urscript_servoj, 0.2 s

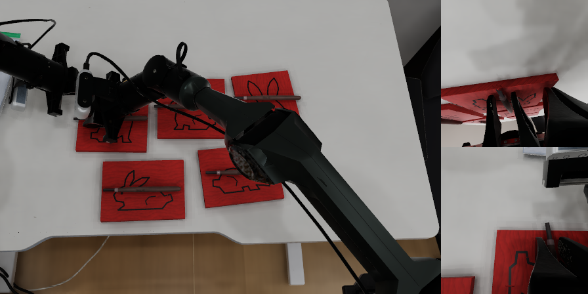R joints 38 173 -136 56 41 -92, 393 170 22, -1 69 -73, 100 1 0, 23. L joints 0 151 -96 -54 48 -43, 452 180 26, 7 -62 -78, 99 -4 11, 0. Camera 0 -5 851, 37 -10 -92, -4 -100 9
servoj([0.6662, 3.0122, -2.3822, 0.9750, 0.7176, -1.6049]) # right
rq_move(196) # right
servoj([0.0044, 2.6325, -1.6795, -0.9438, 0.8373, -0.7457]) # left
rq_move(255) # left

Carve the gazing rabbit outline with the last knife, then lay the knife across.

servoj([0.6678, 2.9976, -2.3725, 0.9869, 0.7163, -1.6163]) # right
rq_move(194) # right
servoj([-0.0008, 2.6367, -1.6763, -0.9311, 0.8220, -0.7613]) # left
